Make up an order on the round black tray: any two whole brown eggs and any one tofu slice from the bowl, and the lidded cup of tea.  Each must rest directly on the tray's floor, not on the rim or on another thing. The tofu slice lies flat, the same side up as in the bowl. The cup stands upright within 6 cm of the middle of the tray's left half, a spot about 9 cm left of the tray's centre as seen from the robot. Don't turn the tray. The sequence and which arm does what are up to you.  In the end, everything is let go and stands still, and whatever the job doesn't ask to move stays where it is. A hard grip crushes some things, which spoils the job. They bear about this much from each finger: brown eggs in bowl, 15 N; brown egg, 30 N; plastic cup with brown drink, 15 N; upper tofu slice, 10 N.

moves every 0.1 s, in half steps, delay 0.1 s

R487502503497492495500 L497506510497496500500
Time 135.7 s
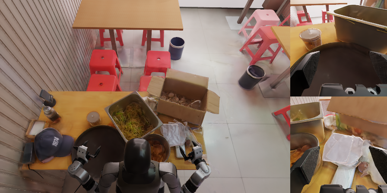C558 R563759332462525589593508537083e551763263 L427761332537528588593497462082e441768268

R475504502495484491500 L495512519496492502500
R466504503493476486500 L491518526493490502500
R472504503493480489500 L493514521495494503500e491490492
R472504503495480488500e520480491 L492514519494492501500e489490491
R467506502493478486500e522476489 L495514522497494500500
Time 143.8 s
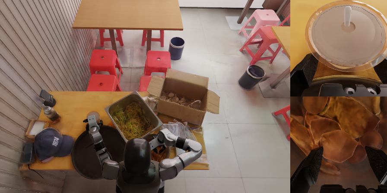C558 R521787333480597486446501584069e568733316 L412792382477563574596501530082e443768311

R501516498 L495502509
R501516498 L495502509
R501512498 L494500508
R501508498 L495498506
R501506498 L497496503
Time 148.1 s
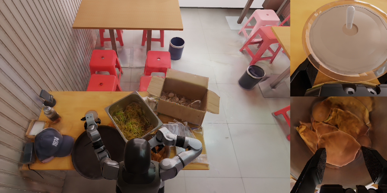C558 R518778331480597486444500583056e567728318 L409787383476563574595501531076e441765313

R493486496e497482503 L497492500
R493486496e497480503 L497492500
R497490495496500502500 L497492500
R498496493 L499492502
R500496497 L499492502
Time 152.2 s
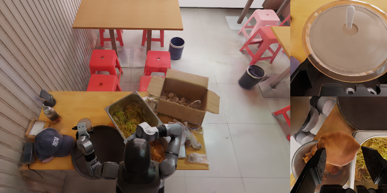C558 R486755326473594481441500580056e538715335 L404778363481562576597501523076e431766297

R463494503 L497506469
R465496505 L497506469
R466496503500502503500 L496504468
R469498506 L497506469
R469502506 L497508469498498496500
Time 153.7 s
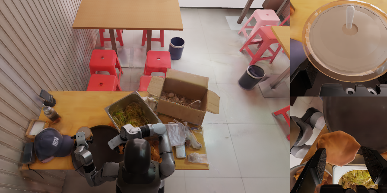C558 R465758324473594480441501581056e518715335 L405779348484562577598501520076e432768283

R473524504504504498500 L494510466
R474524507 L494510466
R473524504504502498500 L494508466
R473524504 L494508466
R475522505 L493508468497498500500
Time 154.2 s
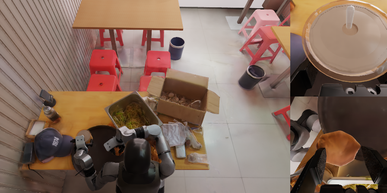C558 R460763323474595481442501581056e512718334 L406780343485562577598500519076e434768278

R478524505506502499500 L493512468
R479528506506502499500 L491514470
R482530503 L493516468
R481530505504502498500 L493516468
R482530503 L493516468
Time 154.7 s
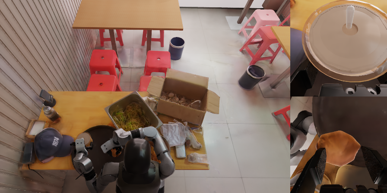C558 R456768323475595482442501582056e508721332 L406782339486562577598500518076e436768274

R481532505 L491516467498498499500
R482532506504502498500 L491516467
R483528504 L491516467
R485530506 L490520471
R488532505504502498500 L490524474
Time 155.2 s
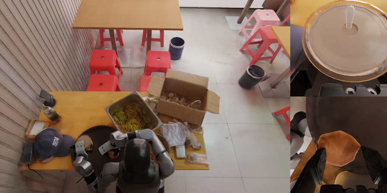C558 R452774322476596482443501582056e504724330 L406784336487561578599500516076e439769271

R489536504 L491528477
R489534504 L492530475
R489536504 L492532475
R489536504506500499500 L490532474494496501500
R489534504 L489530475494496501500
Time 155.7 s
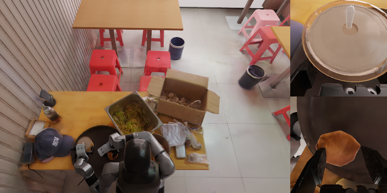C558 R450782322477596483444501583056e501728328 L407788335489560579599498515076e442769269

R491532505504500498500 L488530474494496501500
R493530505 L489524475494494501500
R495530503 L489518478494494501500
R497528503 L489512478494494501500
R496524502504500498500 L489510478494494501500
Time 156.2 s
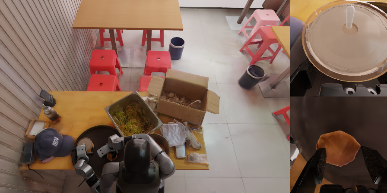C558 R448787322478596483444502583056e500732326 L407790334489560579599498515076e444770268

R497522503 L489510478494494501500
R497520503 L489510478494494501500
R497520503 L490506484496496502500
R499518502 L492504491
R497518500 L497504495
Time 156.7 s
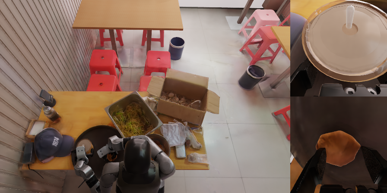C558 R448791322478596484445502584056e499734324 L406791332487561578599499517076e444769267

R499516502 L498502496
R499516502 L498502496
R500514500
R500516500
R497516500
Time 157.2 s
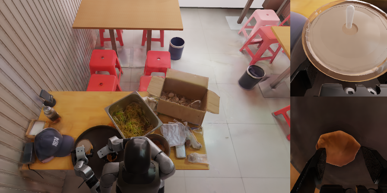C558 R447793322478596484445502584056e498736324 L405791332487561578599500517076e444769267

R497516500
R499514502
R500514500
R500516500
R500514500
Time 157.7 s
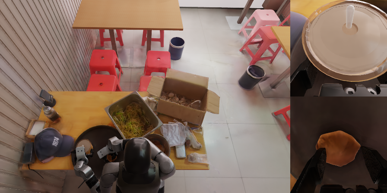C558 R447796322478596484446502584056e497737323 L405791332487561578599500517076e444769267

R501510498
R501506498
R501504498
R501504498
R501504498
hold
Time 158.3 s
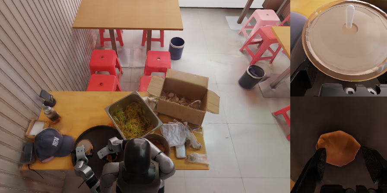C558 R447797322478596485445501584056e497737322 L405791332487561578599500517076e444769267

hold
hold
hold
hold
R500500500501502498510 L500500500500500500514
R500500500501502498510 L502500501500500500506
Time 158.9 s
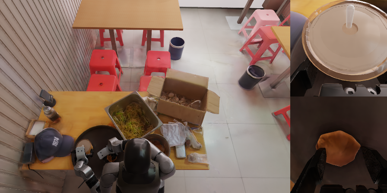C558 R447797322478597485445501583059e497737322 L405792331487562578598499517078e444769267

R502500501501502498507
R500498503 L501496506
L501496506
L501496506
R502488501 L503500500
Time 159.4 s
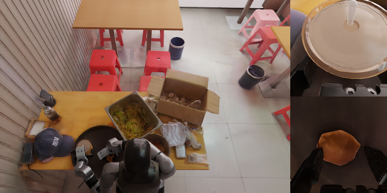C558 R447797322479597486445500584065e497737322 L405792331487562577598499518081e444769267

R503476503499500502500 L502504494
R504468498 L503508490
R504476493 L502508488
R503476490496502502500 L500504487
R505472494495502503500 L501500486
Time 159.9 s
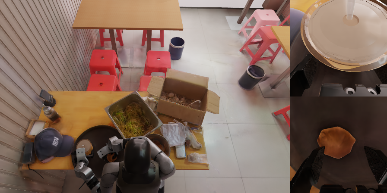C558 R448792323478597487445499584065e499734324 L406793330486561578599500517081e446769265

R507466498495502503500 L501498483
R507464495495502503500 L501496483
R508466494495502503500 L501494483
R508464494495502503500 L503496484
R507470495 L503494487
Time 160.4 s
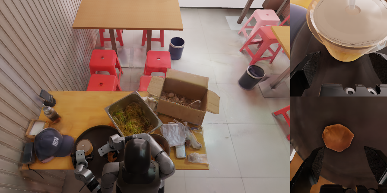C558 R450785324476596486447499585065e501731327 L406793326486562577598501518081e447768263

R507470495 L502492488
R511470496495502503500 L501488486
R514468499493502505500 L501486486
R513466497493502505500 L500484484
R511466496493500505500 L500484484
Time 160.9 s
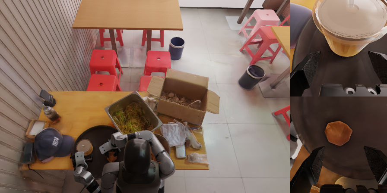C558 R452779325473595485449499586065e505729330 L406791323486562577598501517081e448767261

R511466499495502506500 L501486483
R513466500495502506500 L501486483
R510468498496500505500 L500488484
R513468497496502505500 L499486486
R516470500495502506500 L497484487
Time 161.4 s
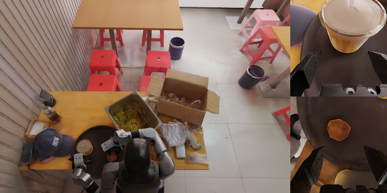C558 R455773326470594485450498587065e510726333 L405788320486562577598501517081e448766259

R519468502494504508500 L497482487
R519470502494502508500 L495480488
R518470500494502508500 L495480488
R518470500494502508500 L495480488
R518470500494502508500 L496480486
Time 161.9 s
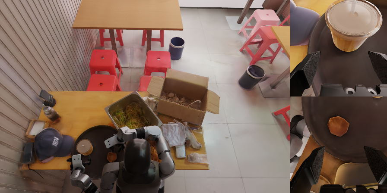C558 R459767328465592484453498588065e516724335 L404785318486562578598501517081e446764258

R517472501495502506500 L496482489
R546456510493508512500 L488464483
R576440518489516520500 L484446476
R572448513492516519500 L485456480
R545466496494508513500 L495478488
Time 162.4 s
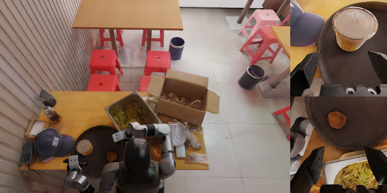C558 R471759333455588484463498593065e528724337 L402777315486562577599501517081e444762257

R528480492495504509500 L499494494
R530484501496508507500 L498496496
R530484501496508507500e545492493 L498498496
R530484501496508507500e546490491 L498498496
R530486499495508509500
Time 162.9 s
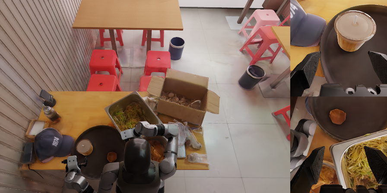C558 R478756334450586486469498595065e539725336 L402777315486561578598500517081e443761256

R522488495496504507500
R523490498496506507500
R527492499498510506500
R531494500496512507500e545494483
R531492500498512506500e546488479
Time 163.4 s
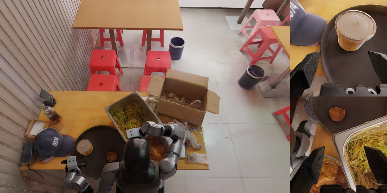C558 R485755334446583488476498597065e547725334 L402777314486561578598500518081e443761256

R529494496496510507500
R525496492495508506500
R524496496498508506500
R523496498498510506500
R525498498498512506500e539492472
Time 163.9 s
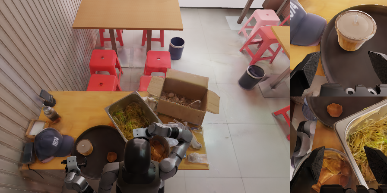C558 R492755334443582492485499599065e556724329 L402777314486561578598500518081e443761256

R529498496498514506500e541490466
R531500494496516505500
R528502492495514506500
R519498495498510506500
R518500497499512504500
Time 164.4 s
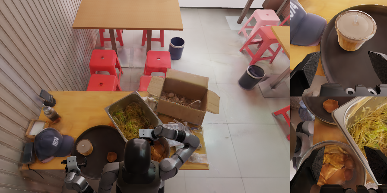C558 R499756334441580498497500600065e564723322 L402777314486561578598500518081e443761256

R520504498499516504500
R527508499497520503500
R528508497498520506500
R515502497499514504500
R514506499499516504500
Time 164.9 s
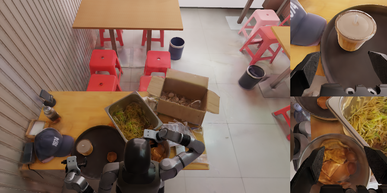C558 R505758334440580506511500599065e569724315 L402777314486561578598500518081e443761256

R511512499499518504500
R521520499496524505500
R513512500499520504500
R510514503501520506500
R509518502501522506500
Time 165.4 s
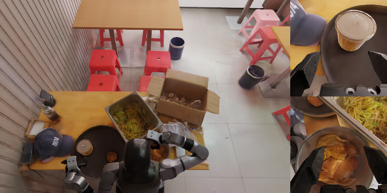C558 R508762335441579515525500597065e572724309 L402777314486561578598500518081e443761256

R512526505499526504500
R506518502499520504500
R502520504499520504500
R505526504497522503500
R505532504497526503500
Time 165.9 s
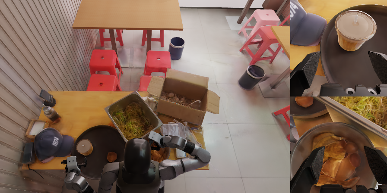C558 R511768336443578525541500591065e574725304 L402777314486561578598500518081e443761256

R504526501497522503500
R502526501497522503500
R502528504497524503500
R502532504497526503500
R502528501497522503500
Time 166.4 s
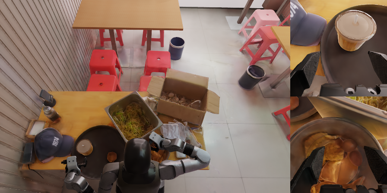C558 R512774338448577536557500582065e574728303 L402777314486561578598500518081e443761256

R499524502497520503500
R500524503499520502500
R499524502499522502500
R500524500497520500500
R500518497497516503500
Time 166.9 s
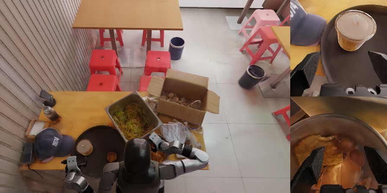C558 R512778340454576545569499573065e574733304 L402777314486561578598500518081e443761256

R500518497496514502500
R501516498499516502500
R499514502500516500500
R502514501498516499500
R500514500500514500500
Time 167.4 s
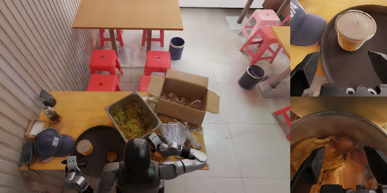C558 R512781340459576550576499565065e573738304 L402777314486561578598500518081e443761256

R501514498497514500500
R501514498497516500500
R500512503500518500500
R500512500500518500500
R500514500498518499500
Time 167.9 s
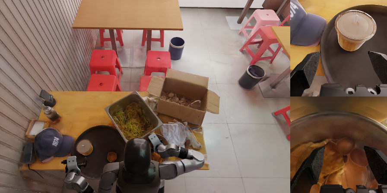C558 R512784341465576555583499555065e571743305 L402777314486561578598500518081e443761256

R502512501500518497500
R502512501500522497500
R503510503500526497500
R503510503500528497500
R503508500500520497500
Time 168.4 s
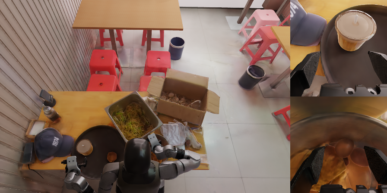C558 R512785343476575562591496540065e568749306 L402777314486561578598500518081e443761256

R503506497498510499500
R504504495
R499504494
R499504494
R499504494
